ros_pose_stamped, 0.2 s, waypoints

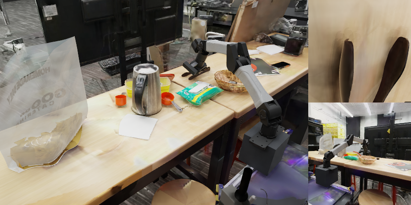R 577 -244 40, 42 -17 -89, 91 8 41, 28. Camera -287 938 679, 63 -58 -52, -68 -73 0
pose: {position: {x: 0.5773, y: -0.2437, z: 0.0397}, orientation: {x: 0.675, y: 0.701, z: 0.086, w: 0.216}}
gripper: {position: 0.0278}

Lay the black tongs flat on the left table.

pose: {position: {x: 0.5726, y: -0.2446, z: 0.0238}, orientation: {x: 0.681, y: 0.697, z: 0.076, w: 0.209}}
gripper: {position: 0.0281}
